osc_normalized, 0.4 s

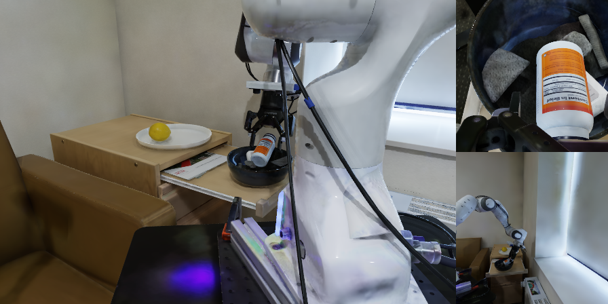R 533 -7 81, -40 22 -89, 49 87 -1, 76. Camera -412 173 412, 94 -7 -34, -7 -100 0

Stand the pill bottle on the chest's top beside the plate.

[-0.003, 0.004, -0.006, -0.005, -0.001, 0.004, -0.81]
